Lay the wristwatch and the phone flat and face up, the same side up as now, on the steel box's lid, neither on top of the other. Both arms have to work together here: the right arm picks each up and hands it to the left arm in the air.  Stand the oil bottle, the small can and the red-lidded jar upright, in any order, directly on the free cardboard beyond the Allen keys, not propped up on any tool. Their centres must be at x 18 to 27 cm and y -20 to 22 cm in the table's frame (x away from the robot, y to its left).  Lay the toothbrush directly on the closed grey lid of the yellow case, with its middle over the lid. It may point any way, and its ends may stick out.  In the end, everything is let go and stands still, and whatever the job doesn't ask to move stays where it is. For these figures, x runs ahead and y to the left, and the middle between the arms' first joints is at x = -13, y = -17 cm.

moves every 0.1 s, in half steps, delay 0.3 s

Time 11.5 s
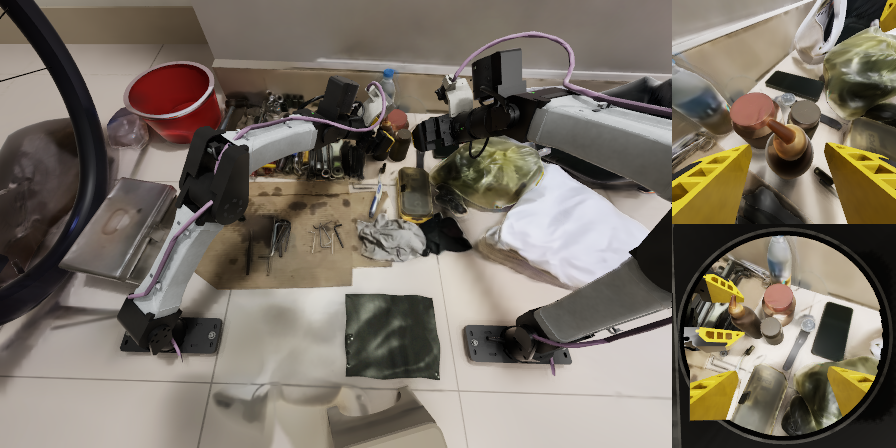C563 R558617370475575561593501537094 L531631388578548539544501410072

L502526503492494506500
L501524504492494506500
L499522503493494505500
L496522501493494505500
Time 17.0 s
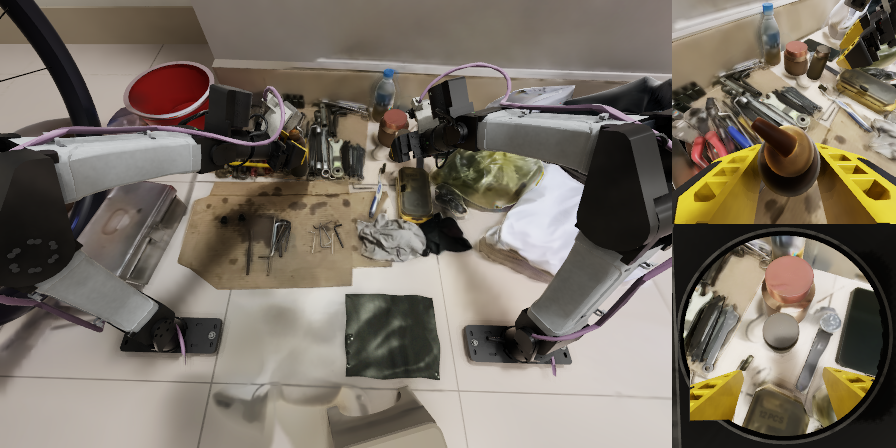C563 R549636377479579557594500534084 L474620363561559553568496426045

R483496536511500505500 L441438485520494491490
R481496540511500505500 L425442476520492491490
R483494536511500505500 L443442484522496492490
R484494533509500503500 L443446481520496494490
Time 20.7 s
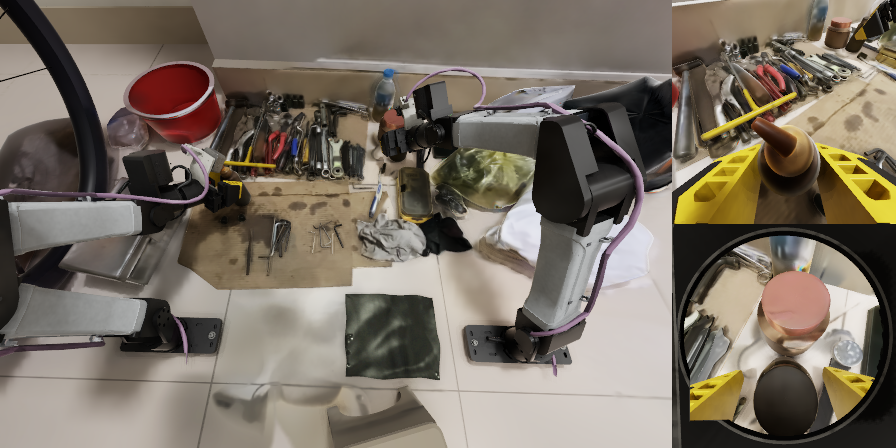C563 R544643389477576561594500534084 L433634349550552569582498442045

L498490504
L499492503
L499494503
L499496503
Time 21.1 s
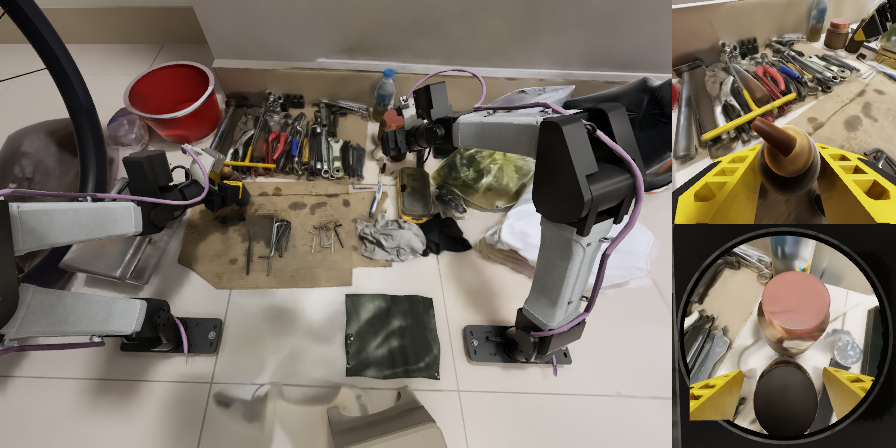C563 R544643389477576561594500534084 L433634349550551570582498442045

hold
hold
R502502499500500500460 L498500501
R502502499500500500460 L498502501
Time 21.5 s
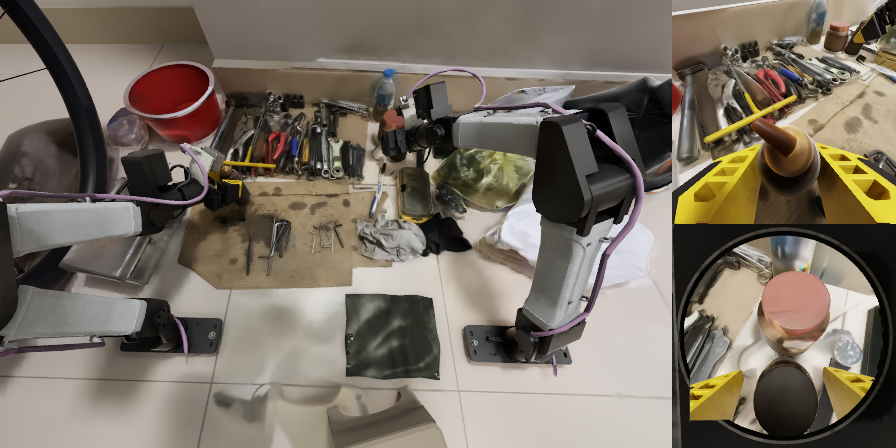C563 R544643389477576561594500534084 L433633349550550570582499442045

R502502499500500500460 L500504500
R502502499500500500460 L500506500
R502502499500500500460 L500508500
R502502499500500500460 L499510498
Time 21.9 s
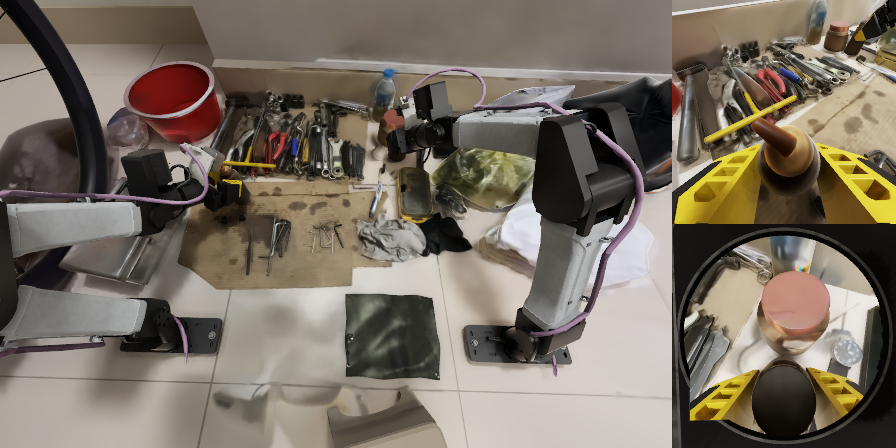C563 R544643389478576561594500534047 L433633349550550570582499442045

L499512498
L499514498
L501514497
L501514497
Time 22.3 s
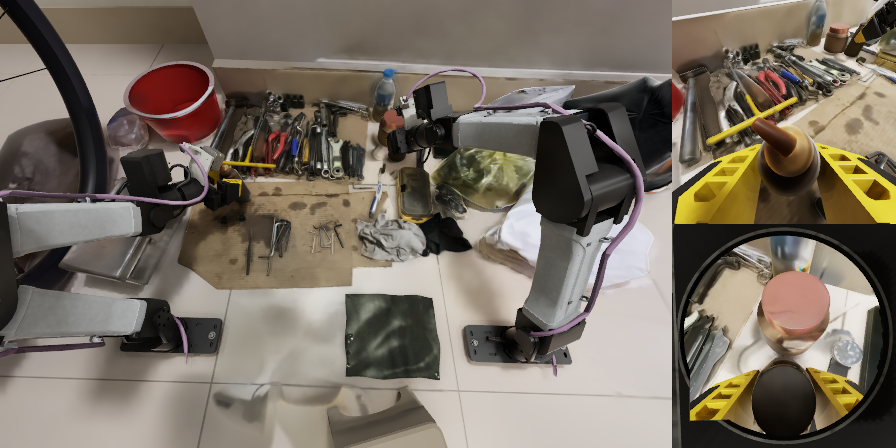C563 R544643389478576561594500534047 L433632350550549571582500442045

R494492492 L501514497
R488482486 L499512498
R486460483 L499508498
R486436483
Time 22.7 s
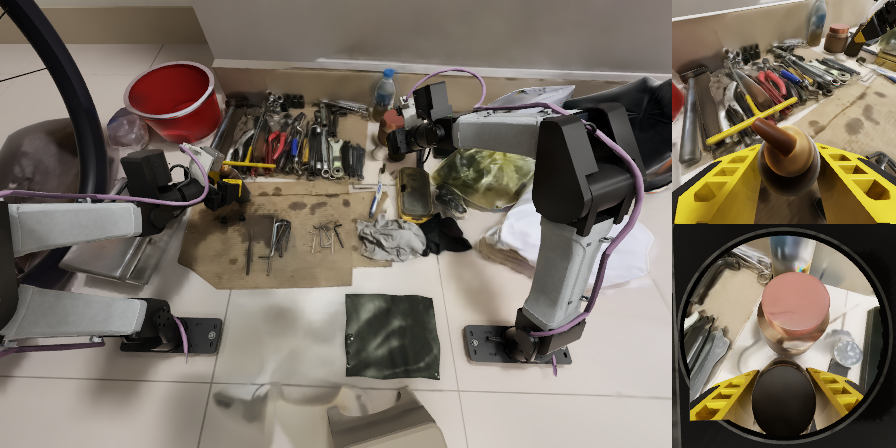C563 R544643389477575562594500534047 L433633350550549571582500442045

R489406484
R493378490
R493370500507500503490
R470370492511496505490
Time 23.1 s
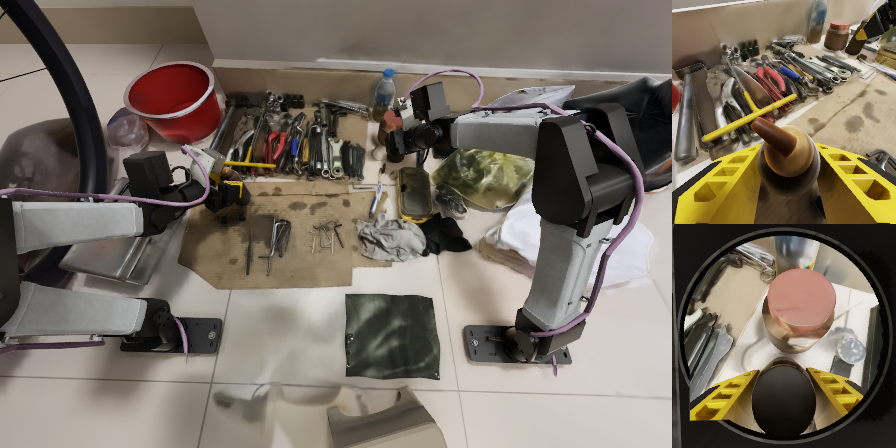C563 R543643387478577560594500534047 L433634349550550570582499442045

R450382476511490505490
R434396465508486504490
R424412460508482504490
R422420461509482506490
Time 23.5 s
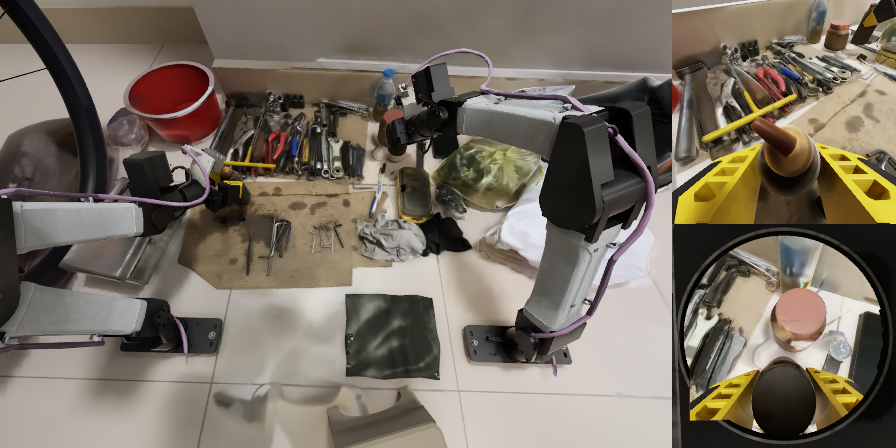C563 R541634386478578558594500535047 L433634349550550570582499442045

R421426463509482506490
R441428475510488508490
R439426474513486508490
R434428475511486509490
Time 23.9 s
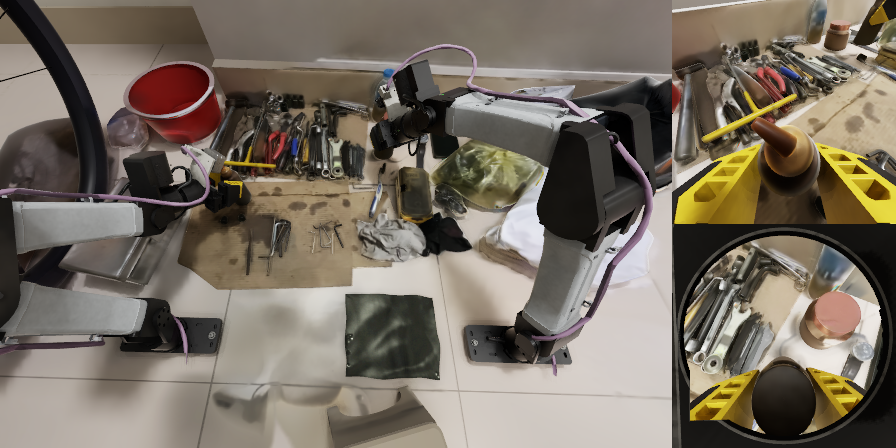C563 R529631379473580554590500544047 L433634349550550570582499442045

R421428467511482509490
R434428475511486509490
R431432475511486509490
R433438473510486508490
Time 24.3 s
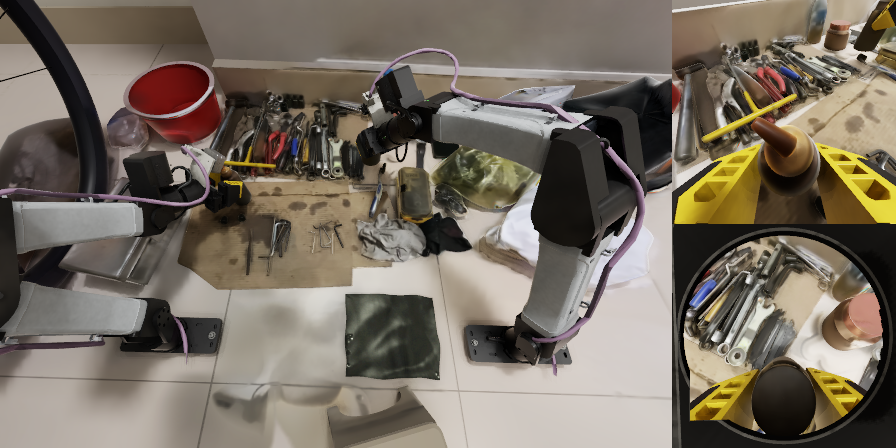C563 R520630374469580552586500551047 L433634349550550570582499442045

R422442469508482509490
R434446475507486507490
R433456473507486507490
R432466472505484504490
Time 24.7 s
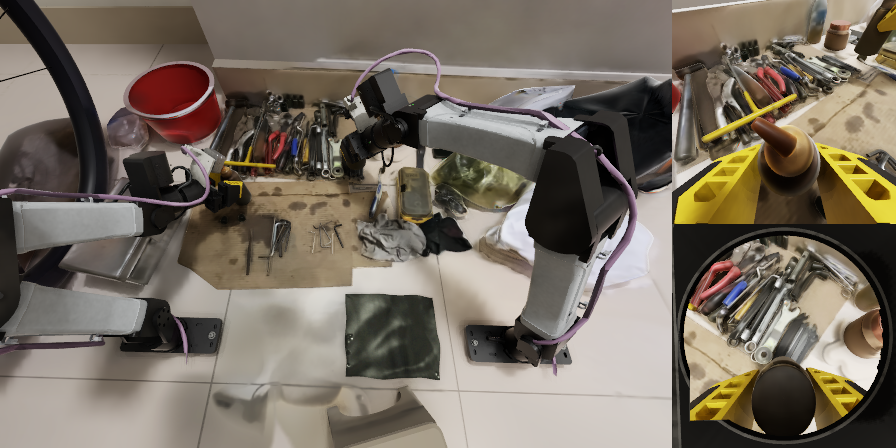C563 R510628368464579550581500558047 L433634349550550570582499442045

R420474465502482503490
R435478472502486503490
R435478470502484503490
R435478470502484503490
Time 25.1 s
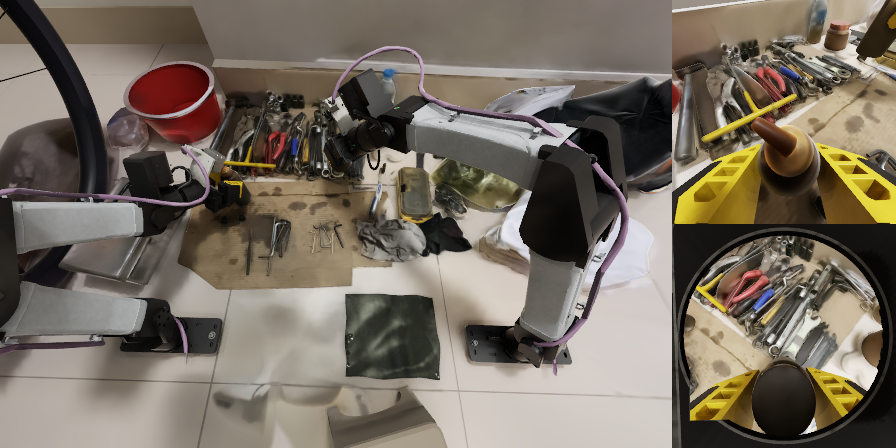C563 R499624363459577549576500565047 L433634349550550570582499442045

R421476467502482503490
R433476471502484503490
R433480466502482503490
R433486466501482502490
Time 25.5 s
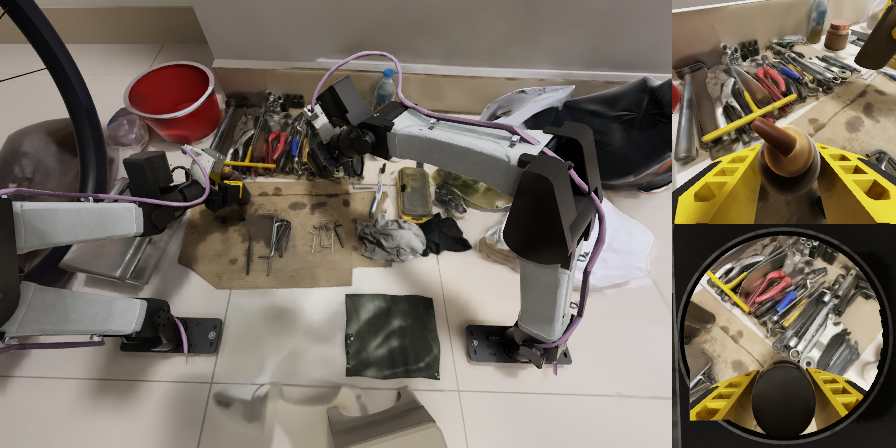C563 R489625358455577546571500570047 L433634349550550570582499442045

R421488463502480503490
R437486468502482503490
R451510471501484502490
R462528480501488502490
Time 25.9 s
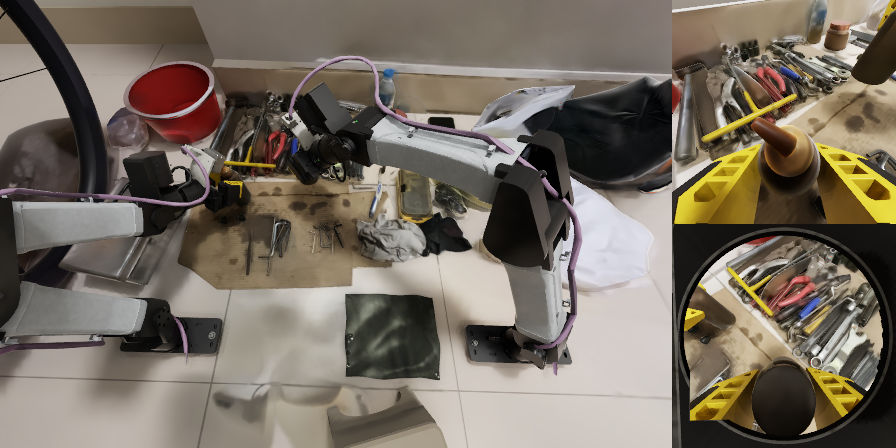C563 R479625354452577542566500575047 L433634349550550570582499442045

R470524492502492503490
R475532495503494505490
R481530496505494507490
R484520499505494507490
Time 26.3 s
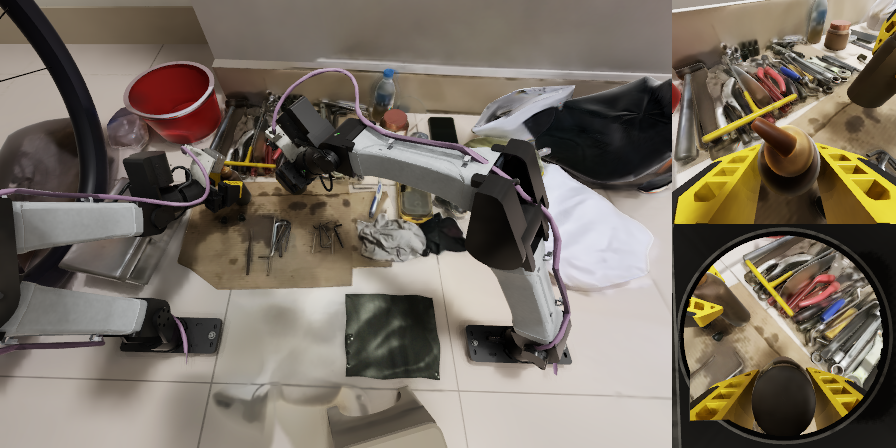C563 R472630349450578538561500579047 L433634349550550570582499442045

R482516503505496507490
R481512504504496509490
R482506503504496509490
R484508501503496508490
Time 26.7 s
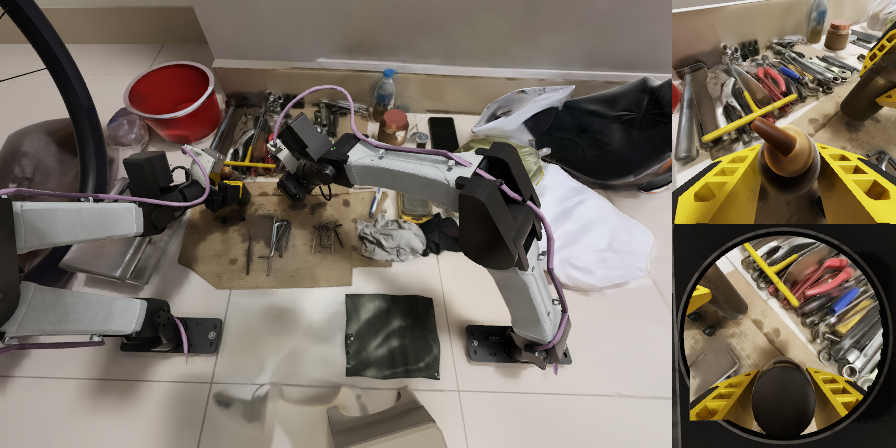C563 R472637348451578538560500580047 L433634349550550570582499442045

R484506501503496508490
R484506501505496507490
R486504500503496505490
R486506500503496505490
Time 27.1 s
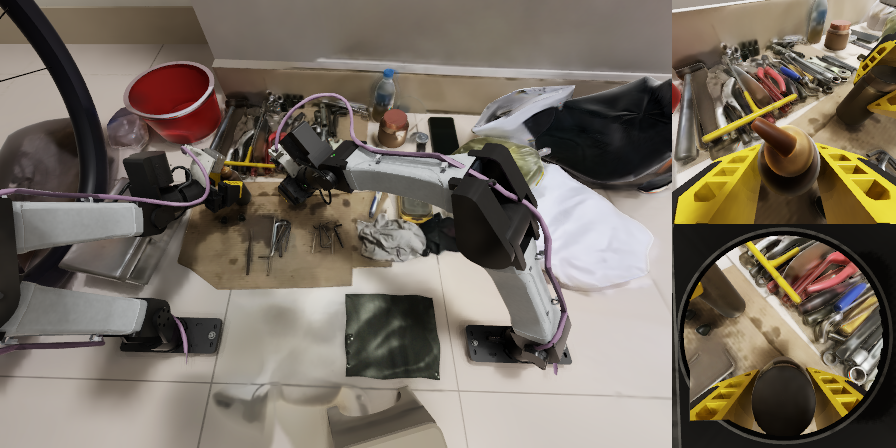C563 R471640348450578538560500580047 L433634349550550570582499442045

R487506502503496505490
R487504499503496505490
R487502499502496503490
R489502498
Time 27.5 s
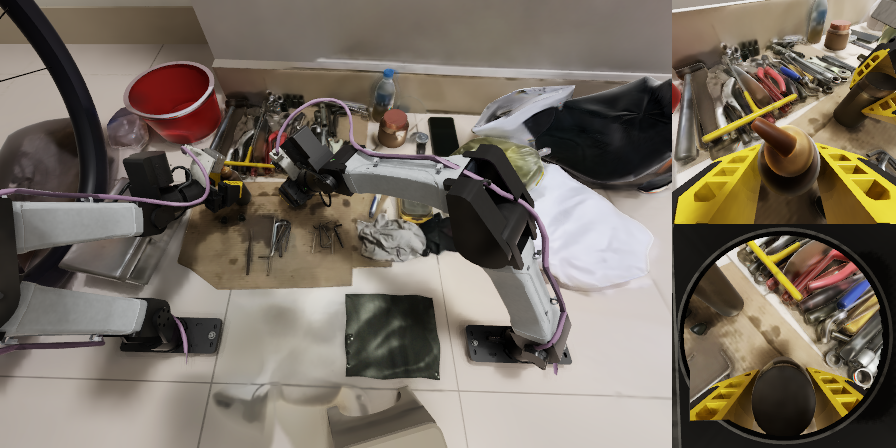C563 R471643348449577538560500580047 L433634349550550570582499442045

R492502498
R492502496
R492502496
R493502497
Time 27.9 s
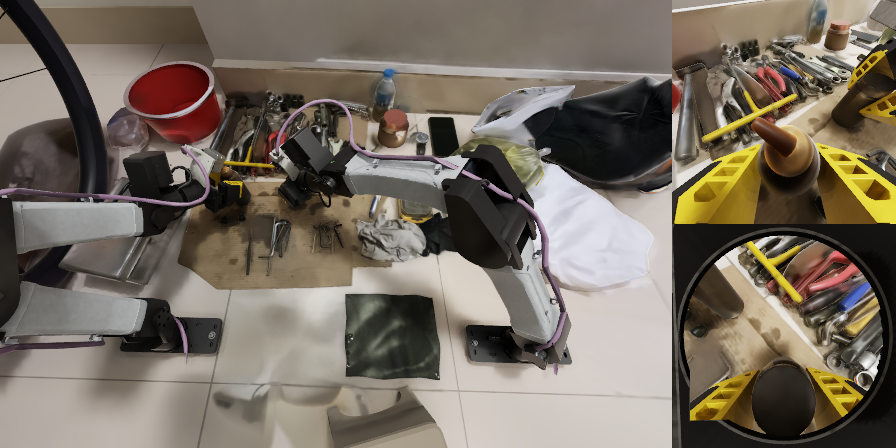C563 R470643349448576539560500580047 L433634349550550570582499442045

R495502496
R495502496
R498502497
R498502497
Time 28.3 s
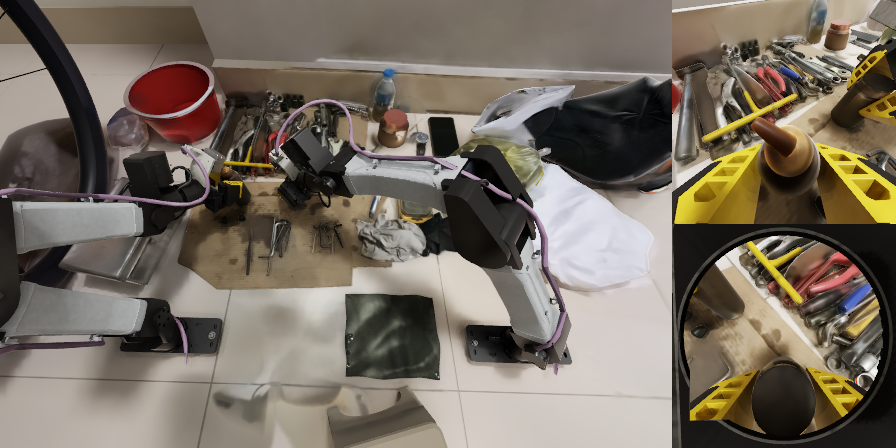C563 R470643349448576539559499580047 L433634349550550570582499442045

hold
hold
hold
hold
hold
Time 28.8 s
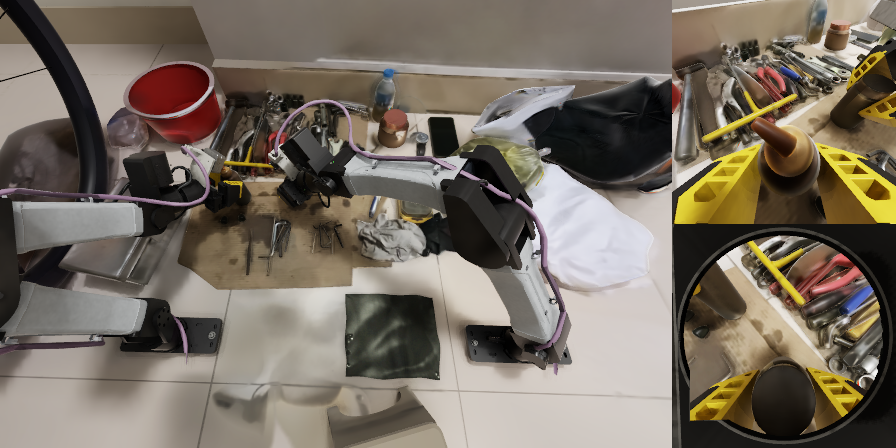C563 R469643349447575539559500581047 L433634349550550570582499442045

hold
R502502499497500499540 L500500500500500500540
R502502499497500499540 L500500500500500500540
R503500501500500500540 L500500500500500500540
R499490503501502502511 L500502500498500501511
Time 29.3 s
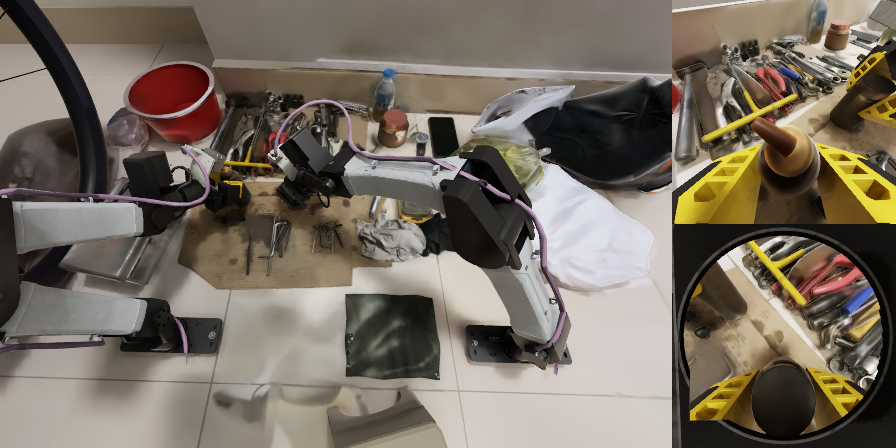C563 R469643349447575539558500581049 L433634349550550570582499442048

R507464500503502505506 L494496492498500501507
R515448494 L490490485
R527422483 L485478474
R537394477503502505500 L479470466
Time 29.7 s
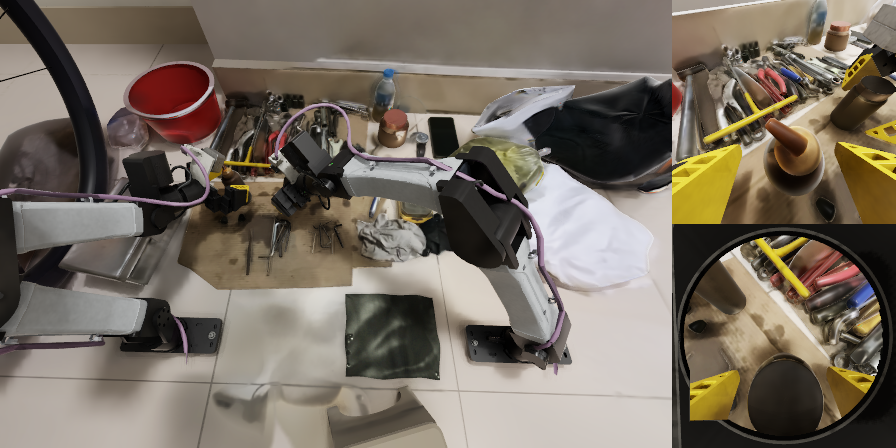C563 R470645348448577537558500581093 L433634350550550571582500442093

R531384481506502508500 L485480464
R538380491507504510500 L488490458493506500500
R550396495505506507500 L488496455490506500500
R560416495501508502500 L487496453490506500500
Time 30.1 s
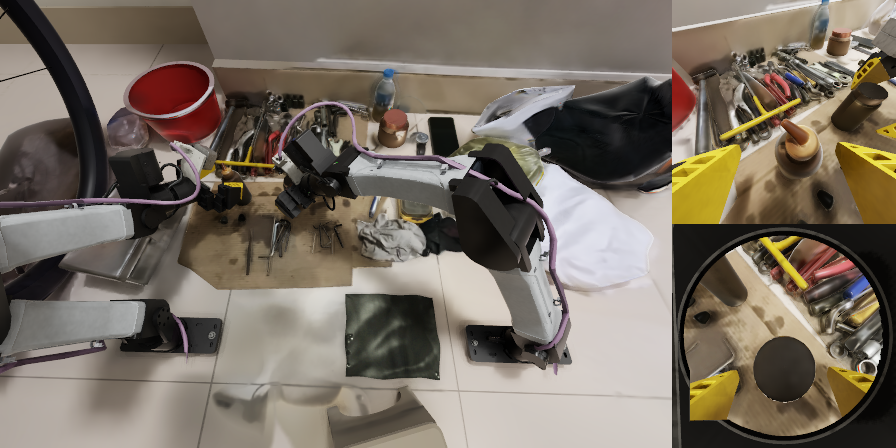C563 R473641345449578536558500581093 L430628348548548573583502444094

R572430516500512500500 L491490455492506498500
R585440538501518502500 L496494456492508498500
R595448553501522502500 L498492458491508497500
R576458542501518502500 L501496466492508498500
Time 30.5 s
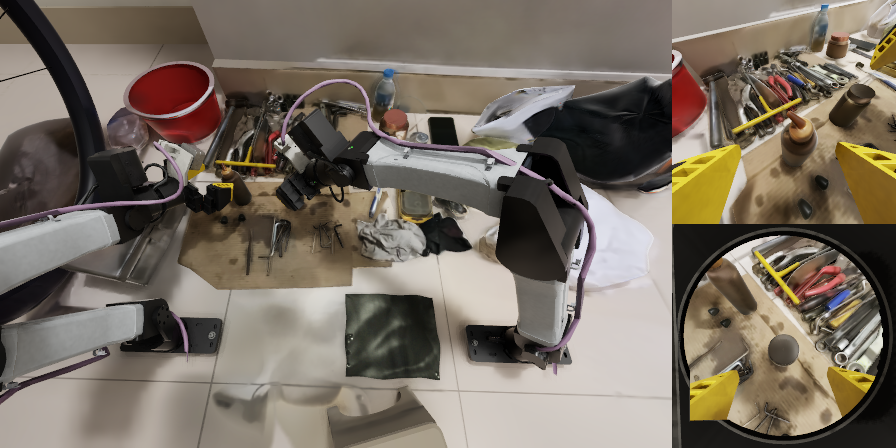C563 R477628343448577537558500581093 L427624344548548574583502445094

R569456540502516503500 L503492469492508498500
R572454540504518502500 L502486472493508500500
R581450546504520502500 L501476473494508499500
R569450540505518504500 L502474479499508498500
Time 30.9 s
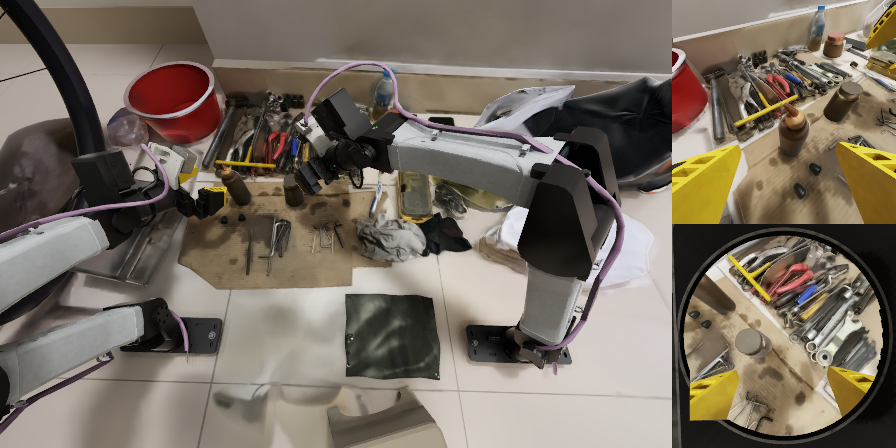C563 R489625350452578541566500576093 L425623340549549572583501444094

R574448544505518504500 L504474478497508499500
R576450542505518504500 L507476475497508499500
R583450547504520502500 L507470475497508499500
R568450538505516504500 L508474480497508499500
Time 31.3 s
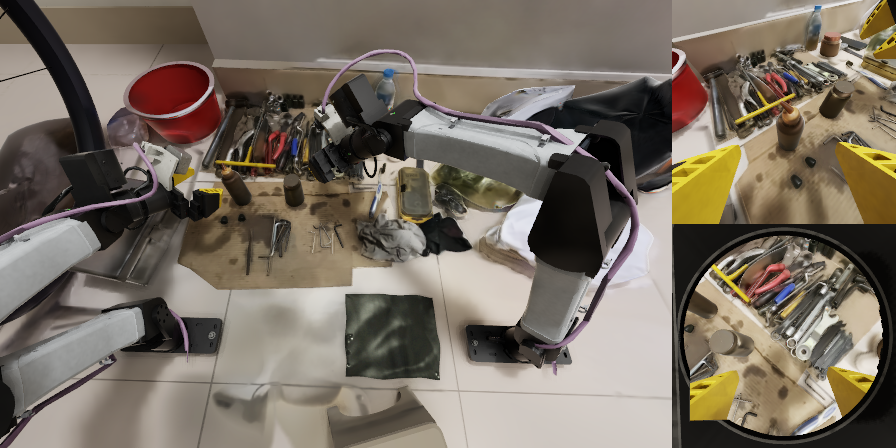C563 R497623356456578544571500570093 L425620338549550571582500443094

R569448540505518504500 L508474480494510499500
R570440541506518505500 L508474477494510499500
R579432550508520504500 L511468473494510499500
R563430542509516506500 L510474476497508499500
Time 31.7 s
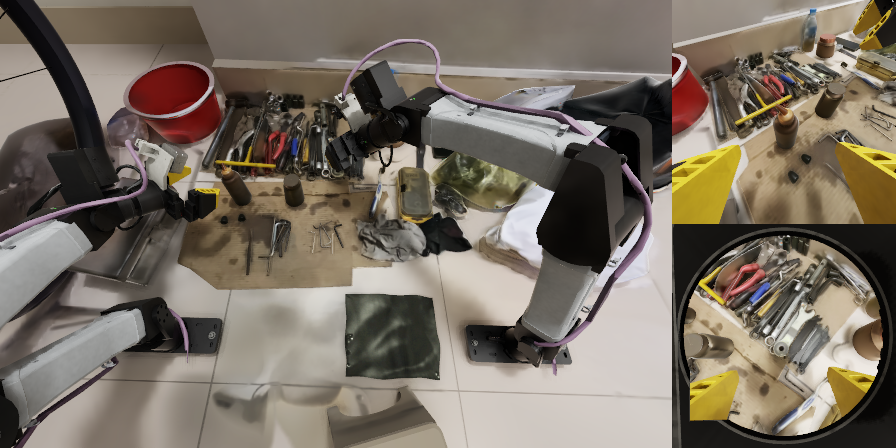C563 R506622362460579547576500565093 L425617336550551570581501442094

R565428545509518506500 L512474475497510499500
R567432544509518506500 L511474473494510499500
R576432550508520504500 L512466472494510499500
R565442540508516504500 L510470476497510499500
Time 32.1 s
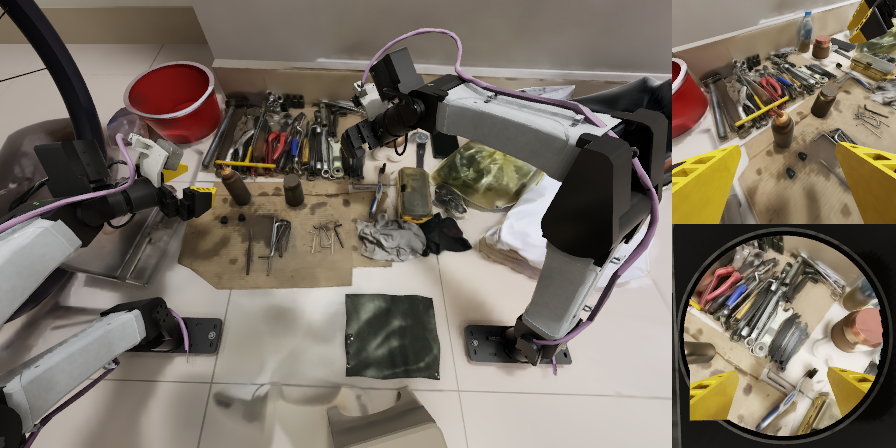C563 R517620369465580549582501557093 L425613334551552568580501439094

R568448543507516503500 L512470475497510499500
R570458541504516502500 L512472472494510499500
R576456550504518502500 L513464469494510499500
R562466540504516502500 L512470472496510498500
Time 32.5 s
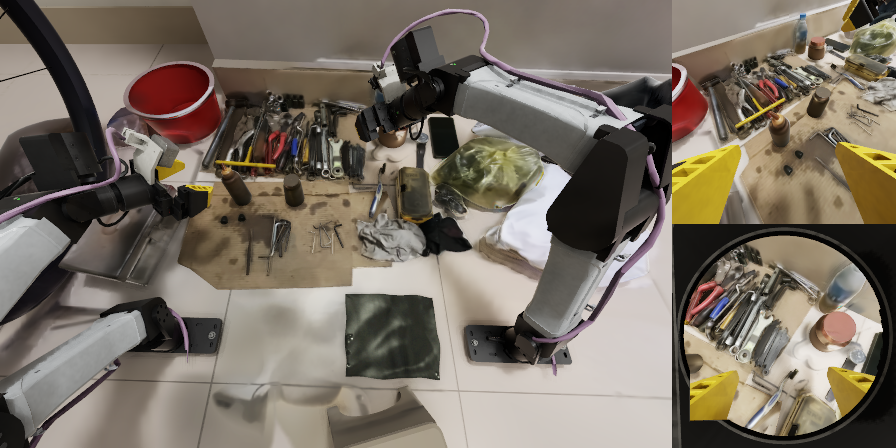C563 R526615376469579553587500550093 L426609332552553566578501437094

R564494543502516499500 L514472471496510498500
R565516545498516497500 L514472468493510497500
R565520552498518497500 L513466469494510499500
R559528549499516498500 L513462469496512498500
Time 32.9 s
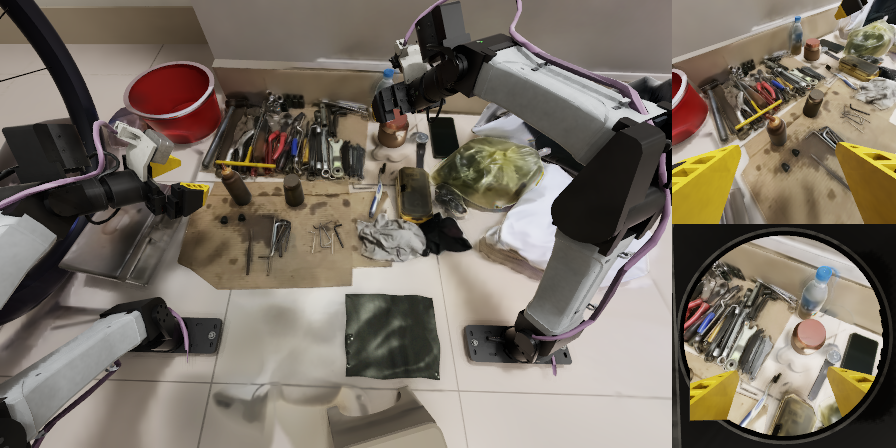C563 R536608383472577558590501543093 L427605330554554565576502435094

R547532540502512499500 L514470468496512498500
R530530530503508501500 L513476469494510499500
R519524528506506501500 L512482472494508499500
R515526521506506501500 L512482475496508498500
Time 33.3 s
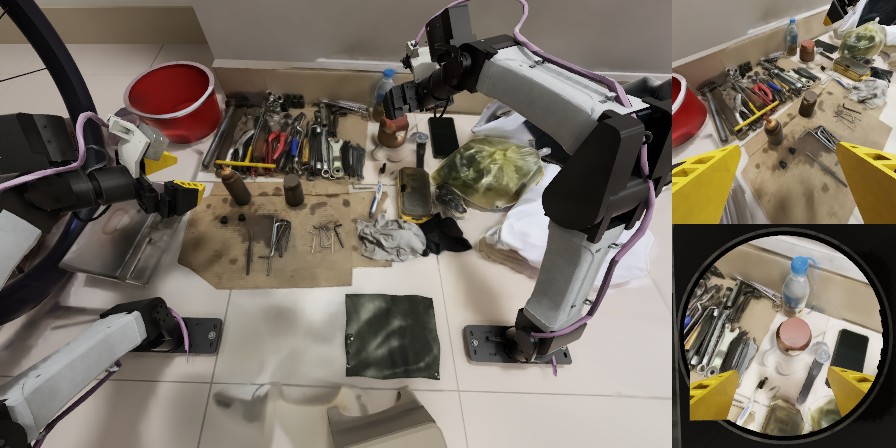C563 R543614389477579557593501537093 L428600328555555563574502433094

R513528518504504499500 L511482478496508498500
R511528516 L511484478496508498500
R513524518504504499500 L511482480498508497500
R513520515504504499500 L511486480498506497500
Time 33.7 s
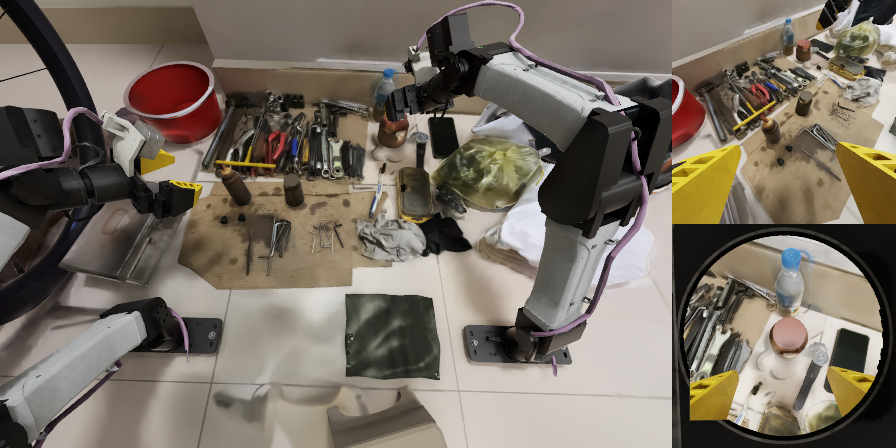C563 R544617391478579557594501535093 L428598326556557561573501432094

R513520515504504499500 L512486482498506497500
R513520515504504499500 L512484482498506497500
R515520514 L510482483498506497500
R515516511 L509484484498506497500
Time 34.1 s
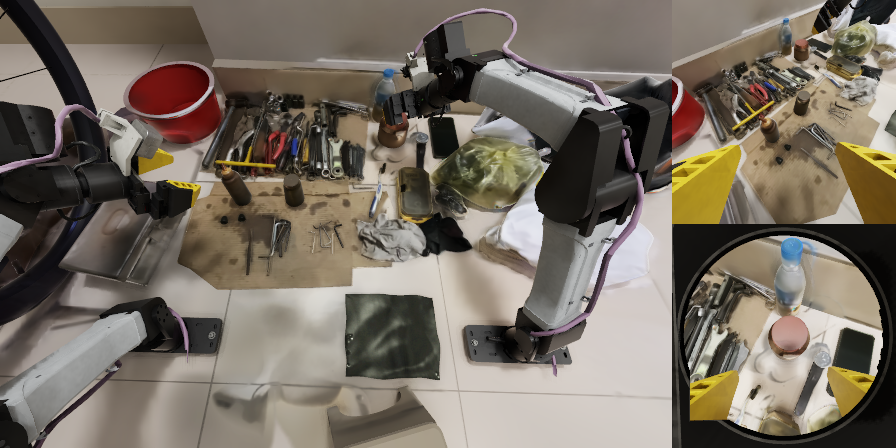C563 R544621392478579557594501535093 L428597325556558560573501431094

R515510511 L509490484498506497500
R515506511 L510492486498506497500
R517506510 L510494486499506496500
R516508509 L511492488499506496500
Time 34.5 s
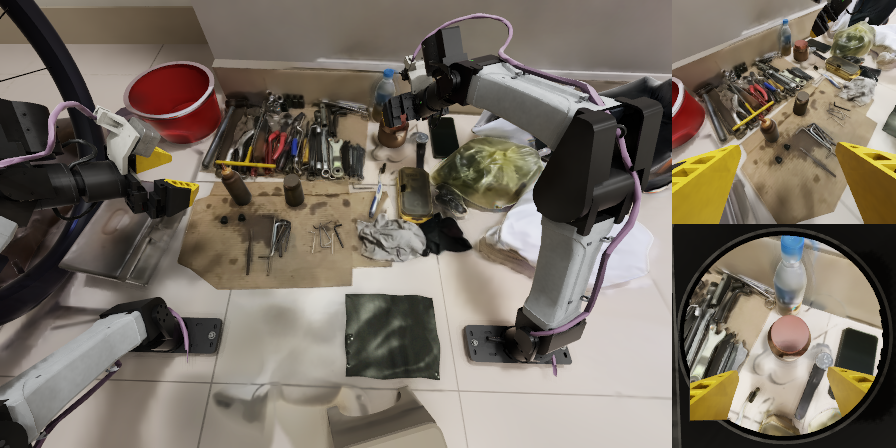C563 R544622393478579557594501535093 L428595325556558559572501431094

R511506505 L509494489501506497500
R505500504 L506494491
L504494495
L501496497
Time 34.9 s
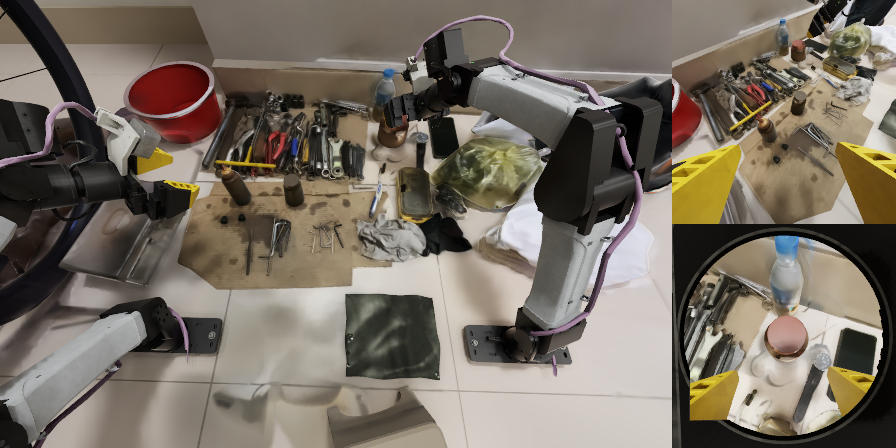C563 R545623393478578558594501534093 L429595324558558558571499430094

hold
hold
hold
hold
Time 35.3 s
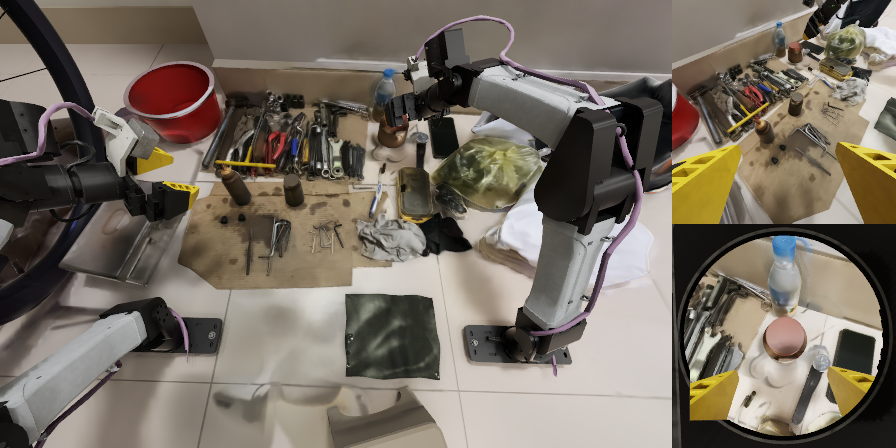C563 R546623394478578559594501534093 L430594323559557557570499428094

R497514509
R493526522
R488548540
R486552554
R489526547
R490512546507500503500
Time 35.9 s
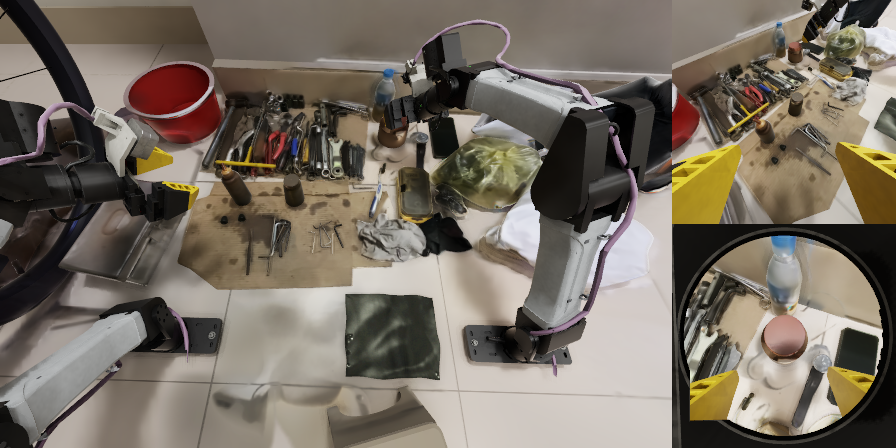C563 R545627395479579558594500534093 L430594323559557557570499429094

R489500544508500504500
R488492542511500505500
R490504534507500503500
R491508528
